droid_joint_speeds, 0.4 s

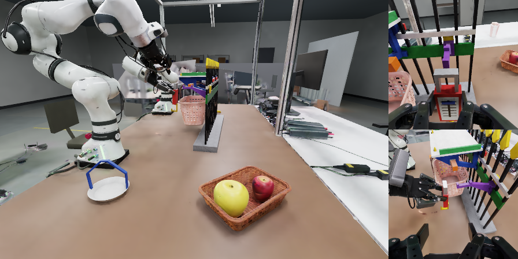R joints 0 -64 -11 -158 35 100 -86, 270 -411 439, 17 68 -71, 97 -23 0, 70. L joints -103 46 26 -69 47 116 -98, 280 -236 324, 86 -6 -51, -9 -100 -3, 45. Camera 556 -1301 454, -14 94 -32, 99 14 0

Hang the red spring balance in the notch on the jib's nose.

[-0.01, 0.00, 0.01, 0.00, 0.01, 0.00, 0.00, 0.21, 0.03, -0.01, -0.05, 0.02, 0.02, -0.03, 0.00, 0.94]
